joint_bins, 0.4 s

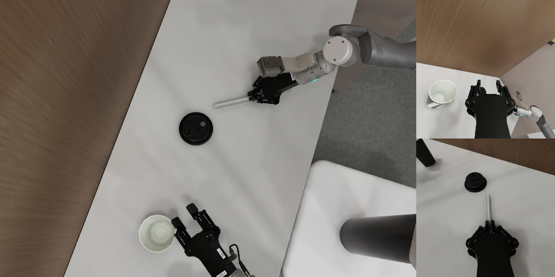R joints 11 41 -18 -99 30 46 18, 509 -217 16, 64 39 -67, 52 -85 -1, 7. L joints -12 19 1 -104 -68 39 -2, 566 133 228, 80 -59 -6, -41 -63 66, 47. Camera 517 133 1058, 6 -19 -98, -95 -30 0

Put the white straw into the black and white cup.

127 118 135 110 133 113 126 10 128 128 128 128 128 128 128 164
